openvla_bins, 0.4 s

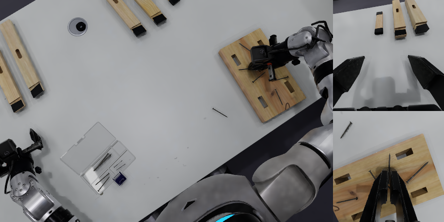R 230 -118 766, -47 20 86, -9 -98 18, 2. L -393 76 739, -48 -59 65, 85 -48 19, 85. Camera 773, 0 -18 -98

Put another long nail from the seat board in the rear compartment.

125 131 110 125 129 128 0 128 128 128 128 128 128 255
